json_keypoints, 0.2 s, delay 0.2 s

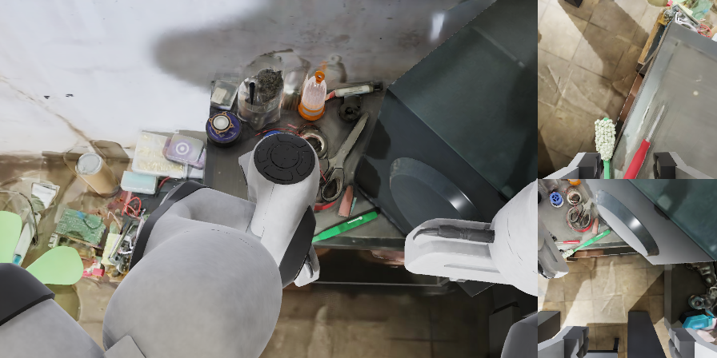R 346 -245 351, -1 0 -100, -1 -100 0, 56. L 457 -19 59, 0 0 -100, 88 48 0, 36. Camera 189 -31 959, 36 4 -93, 11 -99 0
{"right": {"points": [346.8, -244.9, 471.1, 345.9, -206.6, 351.2, 345.1, -282.6, 351.1]}, "left": {"points": [457.0, -19.2, 178.8, 481.5, -5.9, 58.8, 432.3, -32.9, 58.8]}}

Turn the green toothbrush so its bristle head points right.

{"right": {"points": [345.2, -244.6, 472.5, 344.6, -206.3, 352.5, 344.1, -282.7, 352.4]}, "left": {"points": [438.7, -23.0, 167.3, 464.0, -7.9, 47.4, 413.0, -36.5, 47.3]}}
